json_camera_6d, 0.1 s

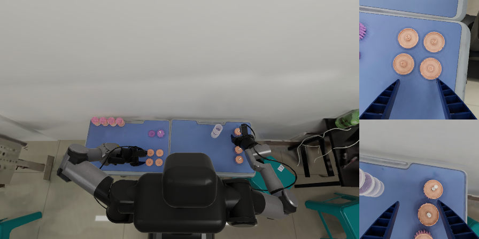R 390 107 1302, -9 -28 95, 99 -15 4, 65. L -245 254 1292, 50 24 83, 15 92 -36, 63. Camera 1364, -1 -36 -93
{"right": {"position": [0.390, 0.107, 1.302], "rotation": [-0.134, -0.946, -0.294, 0.987, -0.153, 0.043], "gripper": 0.065}, "left": {"position": [-0.245, 0.254, 1.292], "rotation": [0.852, -0.305, -0.425, 0.152, 0.922, -0.356], "gripper": 0.063}}

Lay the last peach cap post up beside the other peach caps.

{"right": {"position": [0.380, 0.114, 1.295], "rotation": [-0.129, -0.947, -0.293, 0.988, -0.149, 0.048], "gripper": 0.066}, "left": {"position": [-0.253, 0.242, 1.284], "rotation": [0.852, -0.305, -0.426, 0.153, 0.923, -0.354], "gripper": 0.063}}
